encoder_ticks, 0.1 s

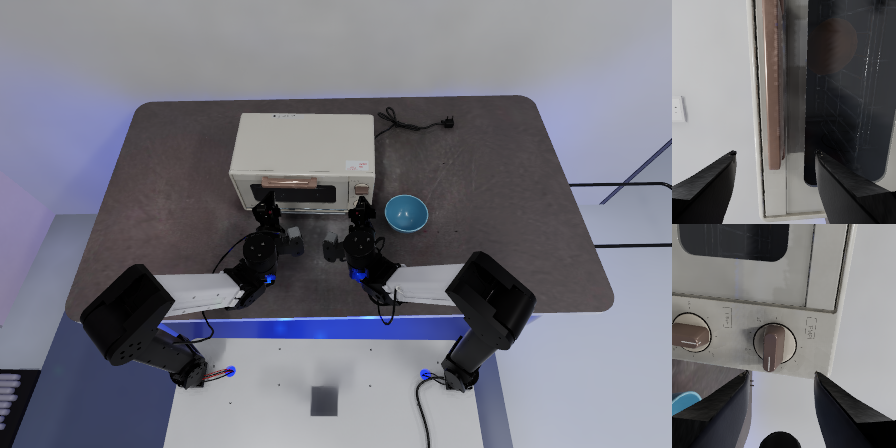R joints 50 92 37 47 51 -87, 361 -89 168, 99 -2 -13, 14 6 99, 40. L joints -43 88 29 56 -42 88, 359 126 186, 100 -2 -4, -4 1 -100, 50. Camera -128 -34 917, 50 1 -86, 1 -100 -1
2622,3098,2468,2584,2628,1062,40,1563,3051,2376,2687,1576,3046,50

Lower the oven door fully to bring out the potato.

2622,3098,2468,2584,2628,1062,40,1582,3078,2403,2688,1589,3047,32
